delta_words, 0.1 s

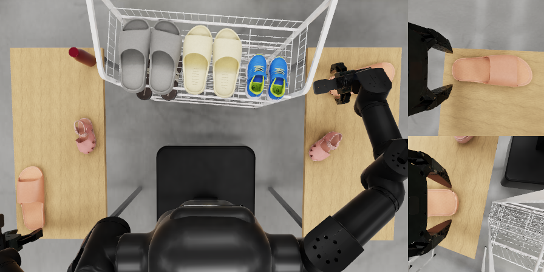R 517 1184 133, 10 99 2, -19 0 98, 95. L -722 1150 -455, -1 100 0, 100 1 7, 93. Camera 1109, -1 100 -6, 100 1 0

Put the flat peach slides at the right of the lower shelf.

R right 3 down 4 near 2 tipright 1 open 1 L down 2 tipaway 0 open 1
